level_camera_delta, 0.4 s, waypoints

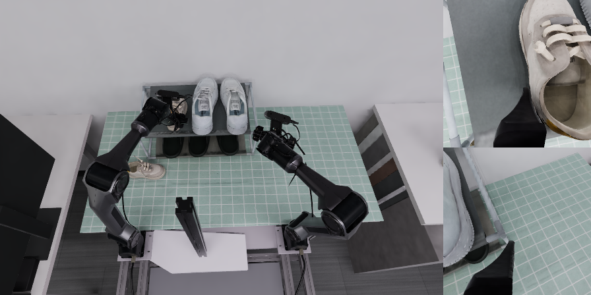R 203 795 501, 26 77 59, 92 -1 -39, 95. L -183 824 593, 6 90 43, 98 2 -18, 60. Camera 1040, 1 87 50, 100 -1 0

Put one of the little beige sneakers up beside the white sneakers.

R500500500500500500501 L500500500500500500465
